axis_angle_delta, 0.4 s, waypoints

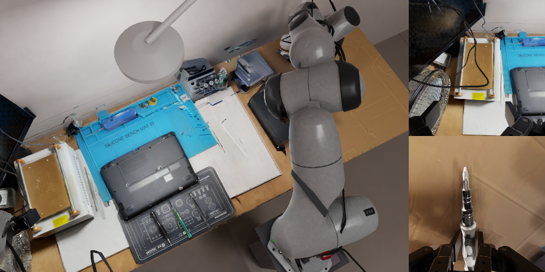R 593 -676 5, 29 18 -94, -52 85 0, 27. L 344 357 369, 45 -2 -89, -1 -100 2, 88. Camera 63 -7 1201, 30 -15 -94, -45 -89 0

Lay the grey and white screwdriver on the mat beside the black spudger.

right position: 0.0 0.0 1.8; gripper: 0.0
